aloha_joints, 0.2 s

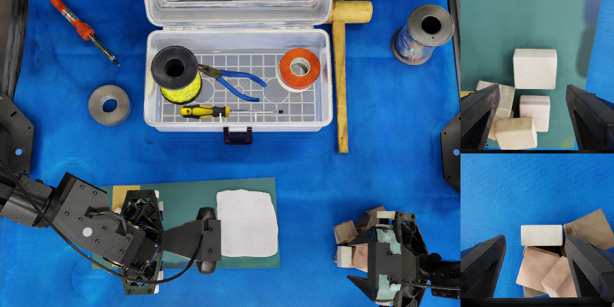R joints 50 -4 50 -53 34 95, -183 -191 60, 3 57 -82, 100 -5 0, 45. L joints -26 12 23 0 56 -28, -156 145 41, 1 4 -100, -100 -4 -1, 47. Camera -159 6 785, 20 1 -98, 1 -100 -1
[-0.449, 0.216, 0.409, -0.008, 0.984, -0.489, 0.74, 0.879, -0.073, 0.871, -0.923, 0.595, 1.663, 0.71]

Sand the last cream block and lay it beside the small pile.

[-0.449, 0.185, 0.376, -0.008, 1.028, -0.482, 0.75, 0.869, -0.056, 0.876, -0.939, 0.582, 1.675, 0.70]
